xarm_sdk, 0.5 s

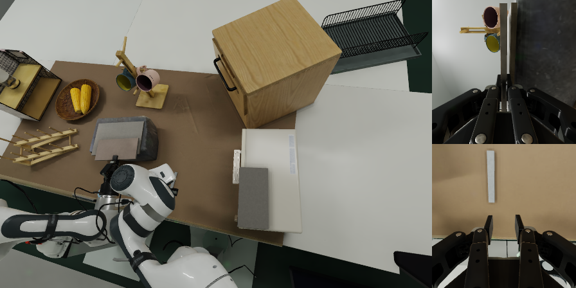R 285 -249 108, 1 3 -100, 0 -100 -3, 34. L 377 20 131, 98 19 0, 0 0 -100, 9. Camera 255 -583 921, 30 20 -93, 20 -97 -15
right.set_servo_cartesian([285.5, -248.7, 107.6, -178.1, -0.5, -0.1])
right.set_gripper_position(331)
left.set_servo_cartesian([377.0, 19.9, 131.2, -89.8, -0.1, -79.2])
left.set_gripper_position(89)

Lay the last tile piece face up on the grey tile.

right.set_servo_cartesian([289.7, -216.2, 41.8, -180.1, -0.1, -2.1])
right.set_gripper_position(329)
left.set_servo_cartesian([377.1, 19.8, 132.1, -89.7, -0.2, -79.2])
left.set_gripper_position(3)
